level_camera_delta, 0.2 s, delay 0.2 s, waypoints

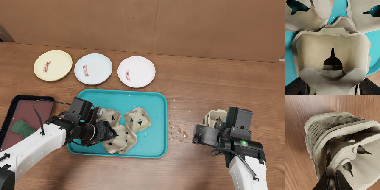R 288 696 219, 21 88 43, 13 -46 88, 8. L -117 774 234, 54 83 11, 83 -55 11, 59. Camera 847, 2 88 47, 100 -2 0

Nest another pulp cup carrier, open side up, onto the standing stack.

R500502498499500500526 L500494504500500500459
